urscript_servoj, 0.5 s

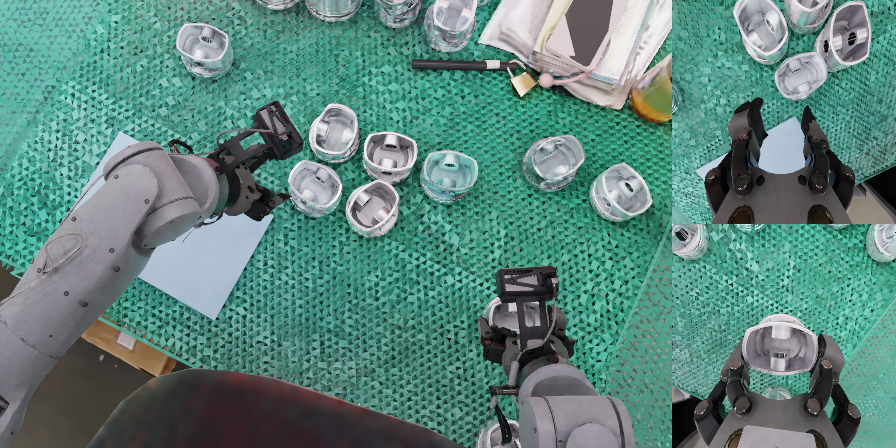R joints -103 -69 83 -119 -74 -6 63, 336 -205 87, 48 20 -85, 38 -92 0, 86. L joints 82 -68 -73 -100 67 -20 -58, 408 171 82, 42 -35 -84, -62 -79 2, 48. Camera 203 3 1075, 18 6 -98, 34 -94 0
servoj([-1.7981, -1.2094, 1.4571, -2.0794, -1.2953, -0.1066, 1.0938]) # right
rq_move(73) # right
servoj([1.4373, -1.1876, -1.2788, -1.7374, 1.1676, -0.3476, -1.0160]) # left
rq_move(154) # left

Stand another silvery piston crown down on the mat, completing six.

servoj([-1.4209, -1.3437, 1.1979, -1.8274, -1.3439, -0.1883, 1.1854]) # right
rq_move(158) # right
servoj([1.6774, -1.0317, -1.5708, -1.7907, 1.0019, -0.3376, -1.0043]) # left
rq_move(184) # left
